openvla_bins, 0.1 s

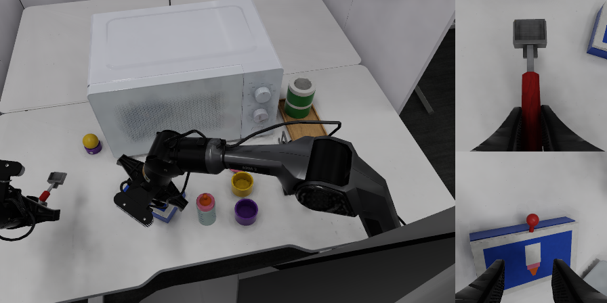R -177 93 773, -34 40 85, -80 -61 -4, 37. L -389 113 719, 5 7 100, 99 10 -6, 14. Camera 796, 0 -59 -80

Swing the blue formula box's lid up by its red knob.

125 132 131 129 128 126 93 128 128 128 128 128 128 0
